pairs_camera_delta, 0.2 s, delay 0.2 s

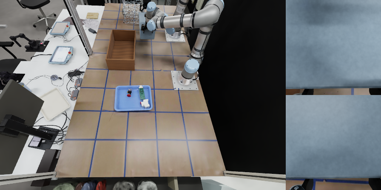R 37 -963 1467, -2 75 66, -100 3 -6, 88. L 55 -667 1300, -5 20 98, 100 -3 6, 88. Camera 999, 4 -50 -86

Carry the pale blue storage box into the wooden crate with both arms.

R: position x=-16 y=+1 z=-55 rotation rx=-0.7 ry=+1.1 rz=+2.0 | L: position x=-31 y=-4 z=-54 rotation rx=+0.4 ry=+0.8 rz=+2.1
